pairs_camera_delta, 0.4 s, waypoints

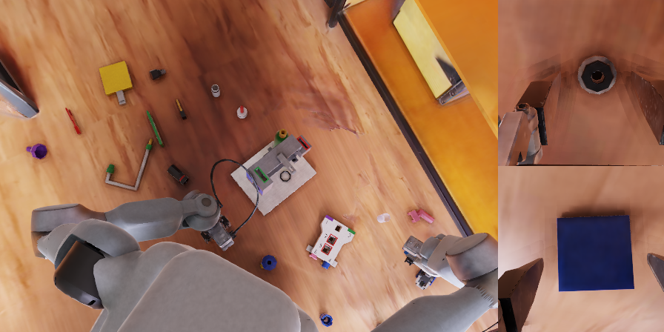R 575 348 1351, 28 41 87, 62 -76 16, 77. L -96 226 1396, 10 35 93, -77 62 -15, 51. Camera 1427, 0 -21 -98

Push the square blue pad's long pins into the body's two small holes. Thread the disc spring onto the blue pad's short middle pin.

R: position x=+1 y=+3 z=+8 rotation rx=+0.2 ry=-0.3 rz=+0.5 grip=-40 | L: position x=+0 y=+1 z=+2 rotation rx=+0.0 ry=-0.1 rz=+0.0 grip=-41
